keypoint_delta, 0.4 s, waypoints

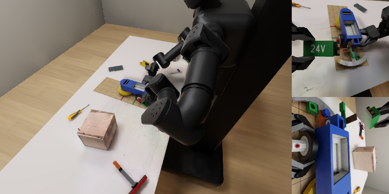R -1 814 829, -33 48 -81, -91 5 41, 72. L 4 678 586, -22 87 43, 78 43 -46, 40. Camera 851, 0 73 68, 100 0 0

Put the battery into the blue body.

R500500500463502517537498484 L488489551478485519533525468
